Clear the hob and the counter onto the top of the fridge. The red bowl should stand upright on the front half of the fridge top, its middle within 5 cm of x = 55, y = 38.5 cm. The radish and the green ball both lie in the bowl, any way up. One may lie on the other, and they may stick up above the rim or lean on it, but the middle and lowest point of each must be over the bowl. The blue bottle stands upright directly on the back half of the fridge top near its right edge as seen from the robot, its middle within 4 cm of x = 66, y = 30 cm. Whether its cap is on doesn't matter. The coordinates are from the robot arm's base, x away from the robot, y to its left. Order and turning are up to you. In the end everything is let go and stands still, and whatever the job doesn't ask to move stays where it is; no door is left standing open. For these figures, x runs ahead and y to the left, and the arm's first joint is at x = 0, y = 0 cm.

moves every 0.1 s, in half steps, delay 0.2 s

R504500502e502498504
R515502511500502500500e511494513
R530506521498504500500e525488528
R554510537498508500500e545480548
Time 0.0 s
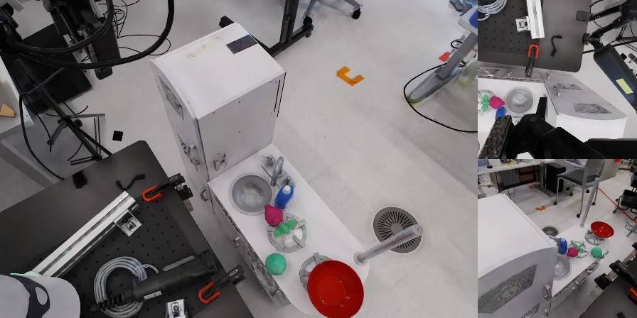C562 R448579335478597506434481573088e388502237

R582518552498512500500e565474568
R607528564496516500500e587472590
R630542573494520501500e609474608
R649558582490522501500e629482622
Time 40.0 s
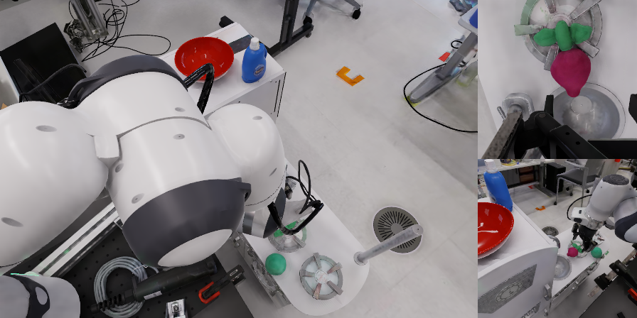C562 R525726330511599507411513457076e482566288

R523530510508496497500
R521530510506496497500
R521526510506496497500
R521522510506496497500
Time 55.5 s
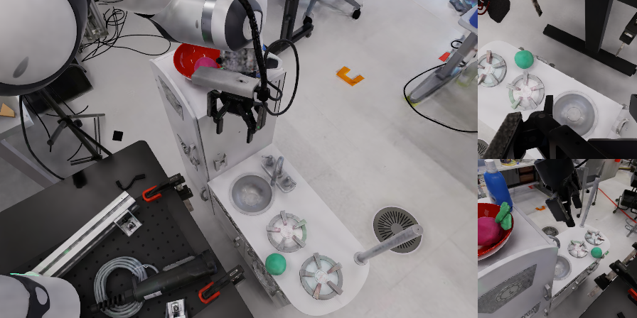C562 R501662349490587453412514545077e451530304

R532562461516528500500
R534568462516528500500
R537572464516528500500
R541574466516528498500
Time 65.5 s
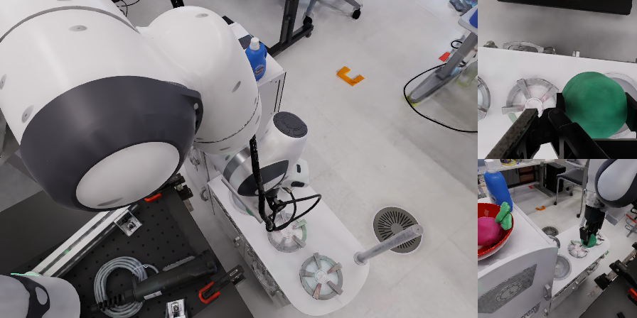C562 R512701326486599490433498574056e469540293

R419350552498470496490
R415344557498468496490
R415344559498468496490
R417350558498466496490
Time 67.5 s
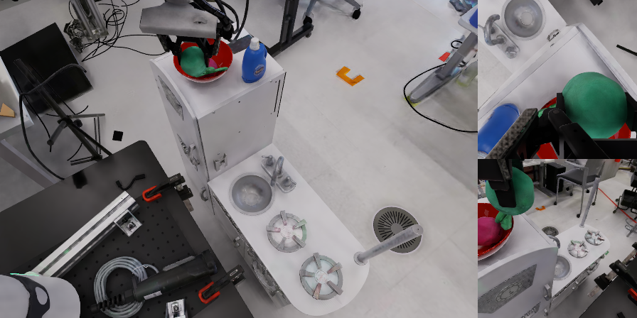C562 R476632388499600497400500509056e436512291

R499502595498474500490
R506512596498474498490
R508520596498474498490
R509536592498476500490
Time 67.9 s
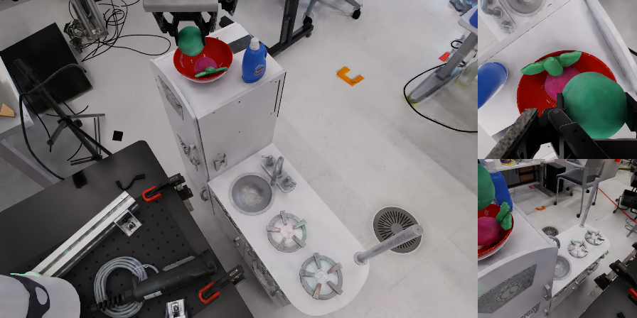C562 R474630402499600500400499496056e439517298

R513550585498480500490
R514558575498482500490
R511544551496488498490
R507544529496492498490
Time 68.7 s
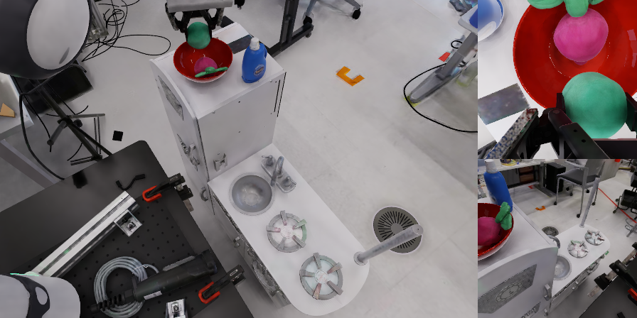C562 R476643420498600501402498482056e446533311

R501526506497496494490
R503522506497496494490
R503518506497498494490
R504516504499498494490
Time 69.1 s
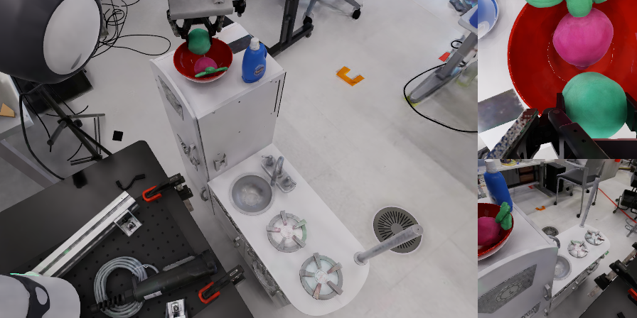C562 R476647420497600500402497482056e447535312

R504518504499498494490
R504516502499498494490
R504510500497498494490
R506506499497498492490
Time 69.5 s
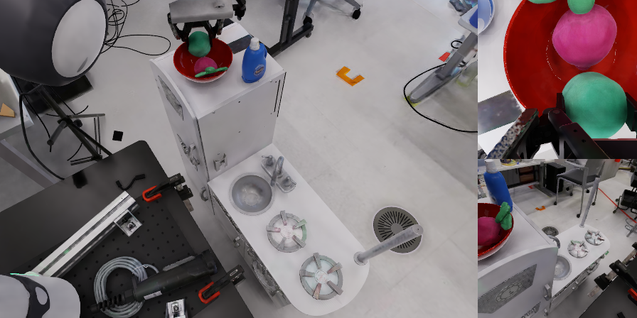C562 R476649420497600501402497482056e447537313

R506502501497498492490
R506500501499498492490
R504500502499498494490
hold
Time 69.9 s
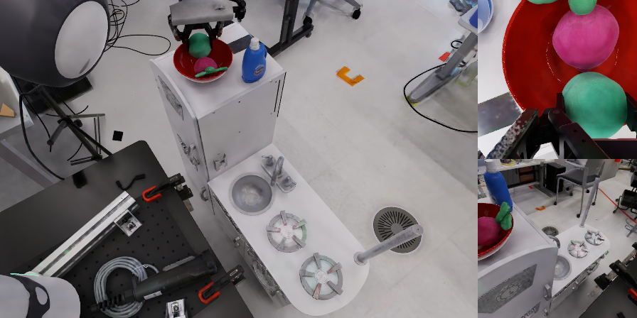C562 R476650420497600500402498481056e447537313

hold
hold
hold
hold
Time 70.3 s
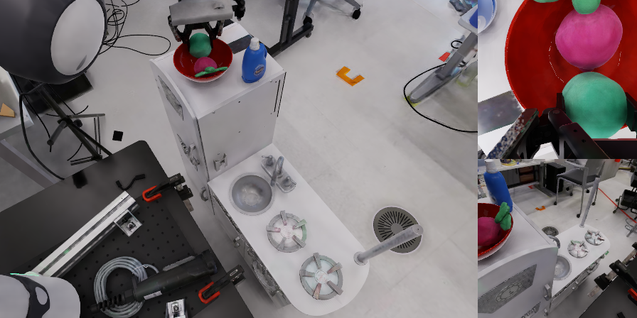C562 R476650420499600500402499480056e446537314

R502498498500502500518
R500498498500502500518
R500498498500502500518
R498498498500502500512
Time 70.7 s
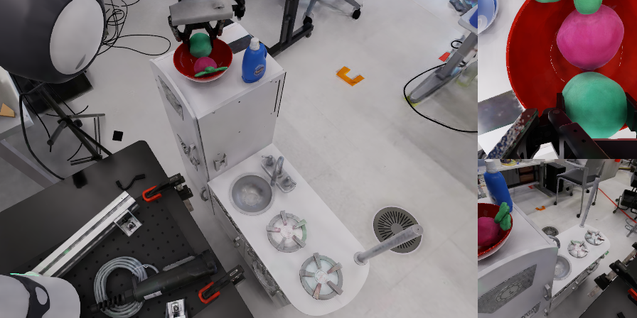C562 R477651421500600500402500480062e446537314

R498498496
R498498496
R498498496
R498498496
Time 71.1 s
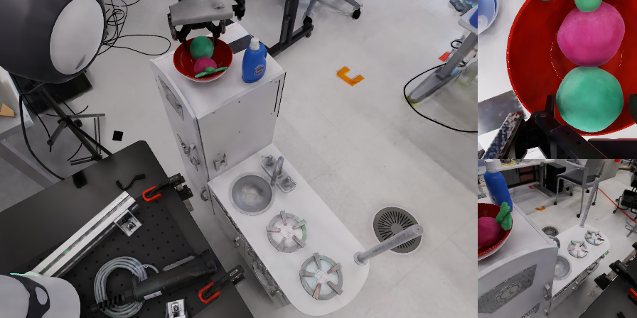C562 R477650421500600500402500481075e446537314

R498498496
R498500496
R498500496
R498500496
R498480496
R498458496
R498422496
R495394492
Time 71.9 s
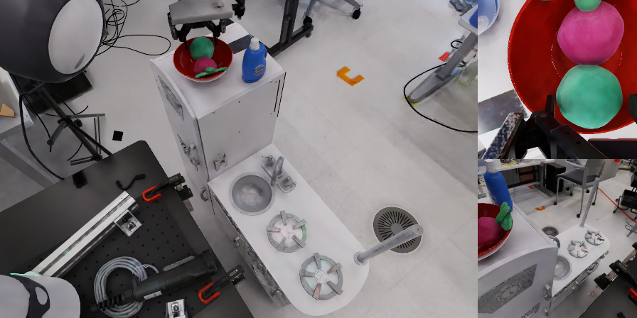C562 R477649421500600501402500481075e446536314

R491382491
R489380491
R489418493497500506500
R489456495497500508500
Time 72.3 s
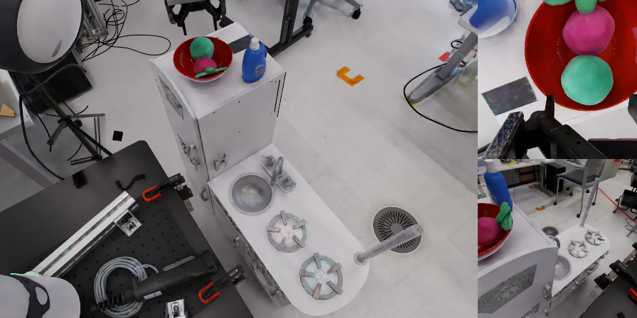C562 R478636421503600501402503481075e444531311

R490488499499500510500
R490504503499500510500
R490506503499500510500
R488506503499500510500
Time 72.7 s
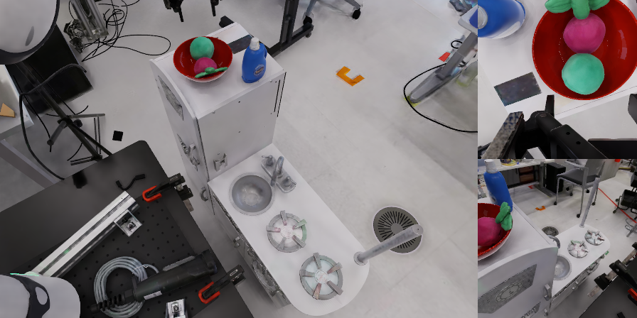C562 R478627420505600500402505481075e442527308

R490506505499500510500
R495504509501498508500
R501502510
R503500508
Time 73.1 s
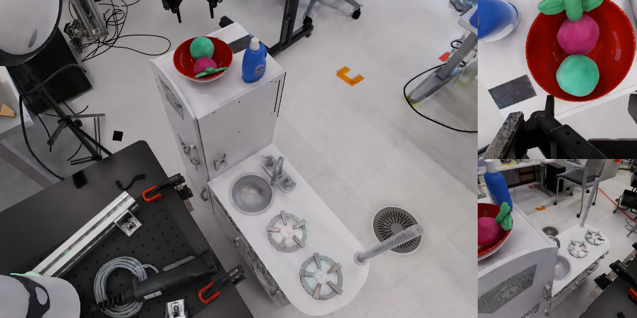C562 R476628419501600499402501482075e442528308

R503498506
hold
hold
hold
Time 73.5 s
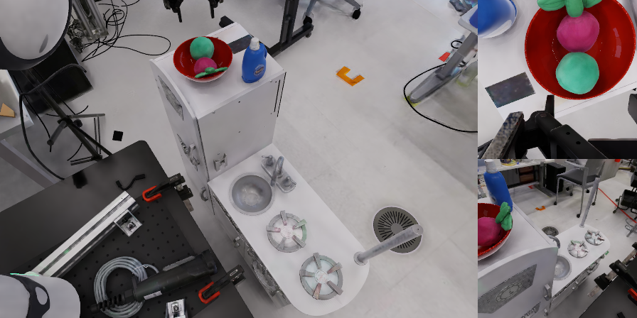C562 R477628420499600500402499481075e443529309

hold
hold
hold
hold
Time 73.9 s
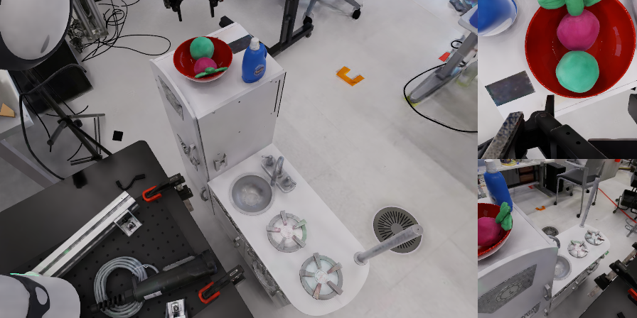C562 R477628421499600500402499481075e443529309

hold
hold
hold
hold
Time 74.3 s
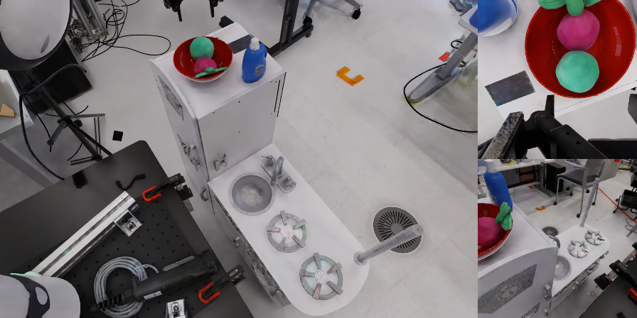C562 R477628421499600500402499481075e443529309

hold
hold
hold
hold
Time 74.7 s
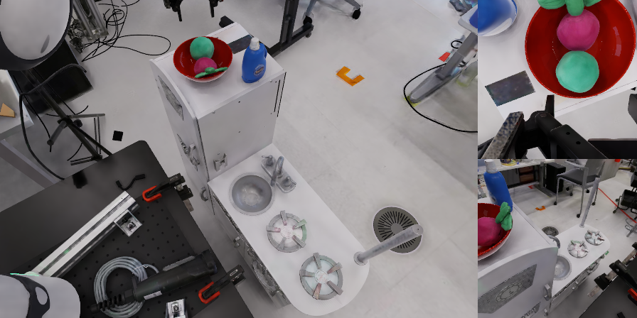C562 R477628421499600500402499481075e443529309

hold
hold
hold
hold
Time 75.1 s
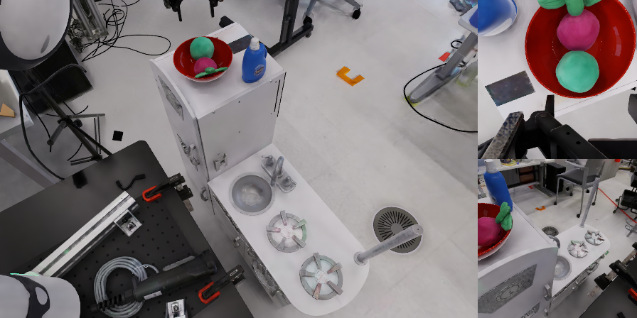C562 R477628421499600500402499481075e443529309

done
